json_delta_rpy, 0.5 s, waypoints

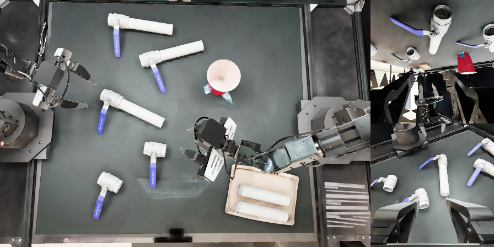R -49 -25 152, 26 75 -61, 91 -41 -11, 44. L 72 234 141, -23 -76 -61, 94 -34 7, 55. Camera -116 6 863, 15 -3 -99, 0 -100 4

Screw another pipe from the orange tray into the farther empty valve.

{"right": {"position": {"x": -110.3, "y": -177.1, "z": -34.9}, "rotation": {"roll": 1.8, "pitch": 2.9, "yaw": 5.8}, "grip": 0.64}, "left": {"position": {"x": -71.8, "y": -74.2, "z": -43.7}, "rotation": {"roll": -5.9, "pitch": 5.3, "yaw": 6.4}, "grip": 0.82}}
